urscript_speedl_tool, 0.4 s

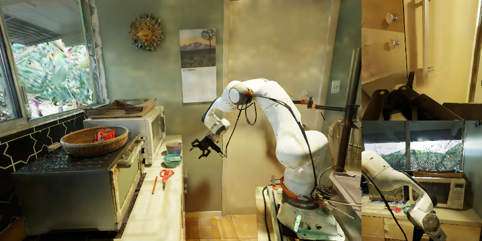R 77 543 1212, -71 71 0, -71 -71 1, 88. Camera 740, -1 22 97, 100 4 0

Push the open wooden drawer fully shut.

halt
